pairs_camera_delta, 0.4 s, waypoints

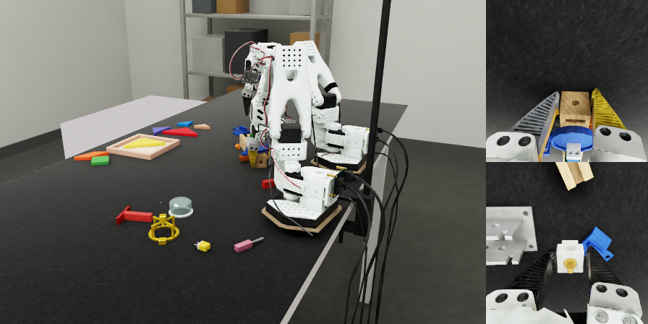R 27 -123 1121, -5 92 39, -97 -13 20, 23. L 34 -5 939, -5 82 58, -98 7 -18, 25. Camera 340, 0 -94 -35

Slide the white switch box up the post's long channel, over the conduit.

R: position x=-30 y=+38 z=-28 rotation rx=-3.0 ry=-20.7 rz=-10.7 grip=-5 | L: position x=+2 y=+5 z=-2 rotation rx=+0.1 ry=+0.0 rz=-0.1 grip=-7
